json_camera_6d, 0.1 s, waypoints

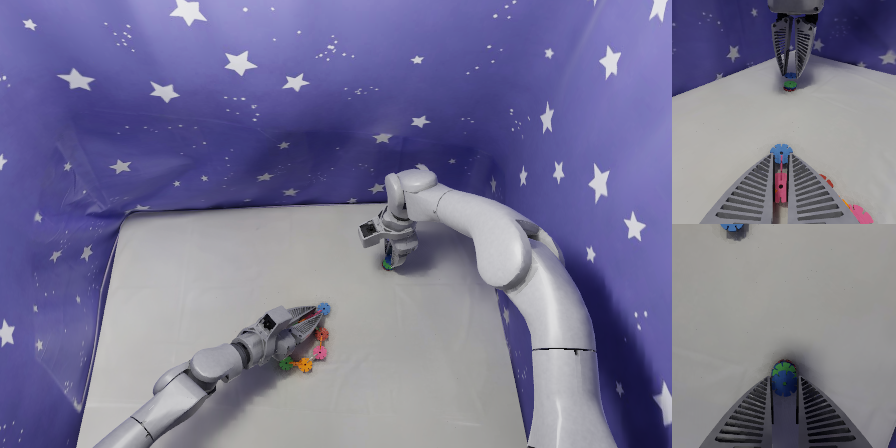R 142 84 1355, 0 47 88, -32 -83 45, 29. L -53 218 1293, 60 -21 77, 67 65 -35, 15. Camera 1281, 0 -47 -88
{"right": {"position": [0.142, 0.084, 1.355], "rotation": [-0.946, 0.286, -0.153, -0.325, -0.834, 0.447], "gripper": 0.029}, "left": {"position": [-0.053, 0.218, 1.293], "rotation": [0.425, -0.729, -0.536, 0.675, 0.650, -0.350], "gripper": 0.015}}

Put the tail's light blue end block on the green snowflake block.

{"right": {"position": [0.141, 0.085, 1.358], "rotation": [-0.946, 0.287, -0.151, -0.325, -0.835, 0.445], "gripper": 0.027}, "left": {"position": [-0.053, 0.218, 1.294], "rotation": [0.423, -0.730, -0.538, 0.678, 0.648, -0.347], "gripper": 0.015}}
